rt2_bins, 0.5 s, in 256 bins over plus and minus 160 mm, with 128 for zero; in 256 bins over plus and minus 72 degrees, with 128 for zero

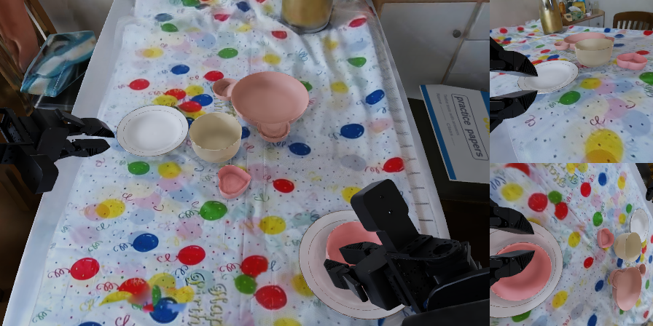R 327 -352 87, 52 34 -78, 60 -80 4, 25. L 605 69 63, 51 -62 -59, -33 49 -81, 22. Camera 16 -203 699, 64 0 -77, 0 -100 0

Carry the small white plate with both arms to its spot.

0 131 129 138 128 128 128 186 128 128 128 128 128 128 196
